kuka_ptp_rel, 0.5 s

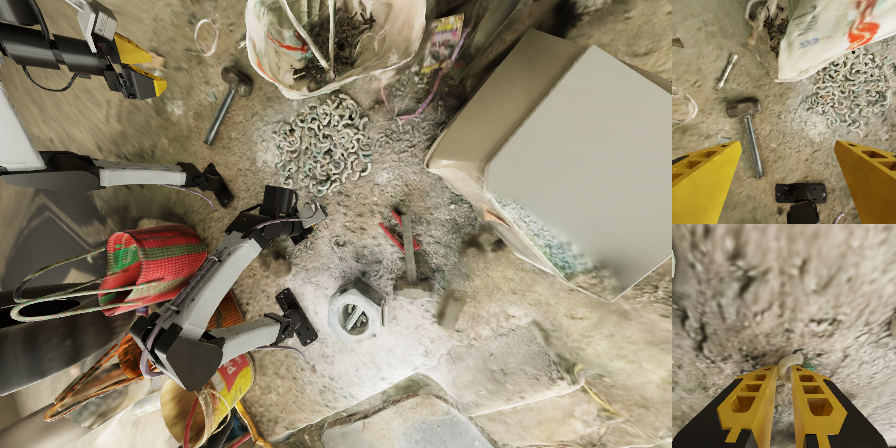R joints 42 108 67 -49 0 46, 243 -93 4, 0 0 -100, -9 -100 0, 13. L joints 13 77 100 -84 6 12, 274 356 304, 49 1 -87, -1 -100 -1, 94. Camera 502 -281 573, -30 22 -93, 73 -58 -37

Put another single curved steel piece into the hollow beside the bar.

R: PTP_REL {A1 -1.62, A2 -8.18, A3 10.52, A4 -18.67, A5 0.26, A6 -5.67}
R: GRIP(7.3)
L: GRIP(94.0)
